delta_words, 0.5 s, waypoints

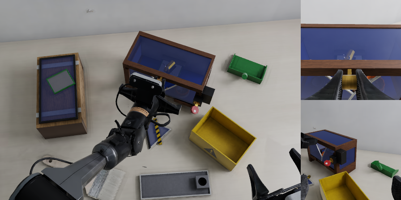R 271 732 211, -34 10 94, 94 -1 34, 100. L 23 794 448, 35 34 87, 93 1 -37, 16. Camera 950, 0 89 45, 100 0 0

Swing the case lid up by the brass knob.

R right 0 L right 12 up 83 away 30 tipaway 7 tipright 3 close 5
